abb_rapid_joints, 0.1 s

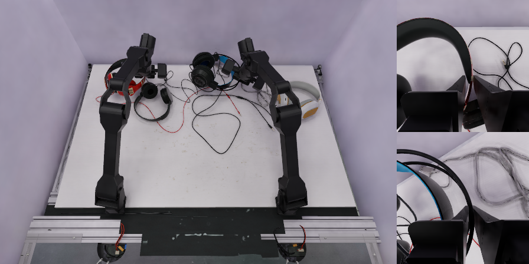R joints 14 136 119 -48 2 38, 548 -174 70, 42 8 -90, -36 -90 -25, 4. L joints -10 137 121 -50 -15 -11, 559 251 80, 44 18 -88, 10 -98 -15, 10. Camera -244 22 959, 50 -1 -86, 0 -100 1
T_ROB_R: MoveAbsJ [13.9,136.1,118.9,-47.6,1.6,38.1], vmax, fine, tool0;
T_ROB_R: g_MoveTo 3.8;
T_ROB_L: MoveAbsJ [-9.7,136.5,121.4,-50.4,-14.5,-10.8], vmax, fine, tool0;
T_ROB_L: g_MoveTo 9.7;

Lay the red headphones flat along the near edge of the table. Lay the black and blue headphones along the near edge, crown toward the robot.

T_ROB_R: MoveAbsJ [13.9,135.5,118.4,-46.8,1.8,38.3], vmax, fine, tool0;
T_ROB_R: g_MoveTo 0.0;
T_ROB_L: MoveAbsJ [-9.8,136.0,121.2,-49.9,-15.4,-10.9], vmax, fine, tool0;
T_ROB_L: g_MoveTo 0.0;
